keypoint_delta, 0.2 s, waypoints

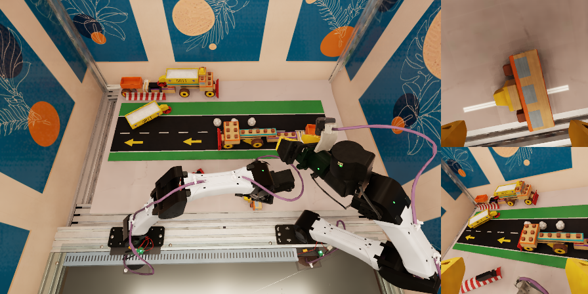R 195 553 343, -44 32 84, 87 38 31, 78. L 120 853 301, 3 97 25, 98 2 -21, 76. Camera 943, 0 87 50, 100 0 0

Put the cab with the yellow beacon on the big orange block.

R506498493489491492493494504 L513511456489492551476485519
